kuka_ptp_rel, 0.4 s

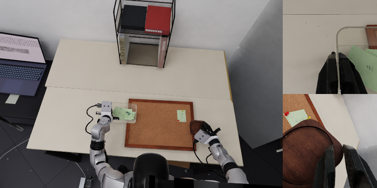R joints -15 -111 49 -14 37 -21 -15, 312 -271 151, 90 24 -37, 44 -42 79, 13. L joints -38 35 11 -8 -53 80 24, 382 230 97, 78 1 -63, 1 -100 0, 2. Camera -21 45 1098, 46 1 -89, 6 -100 2

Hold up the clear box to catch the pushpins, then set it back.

R: PTP_REL {A1 2.89, A2 3.42, A3 4.64, A4 13.48, A5 17.74, A6 -8.63, A7 16.59}
R: GRIP(0.0)
L: PTP_REL {A1 0.85, A2 -2.47, A3 3.02, A4 2.62, A5 -4.34, A6 -3.29, A7 14.19}
L: GRIP(0.0)
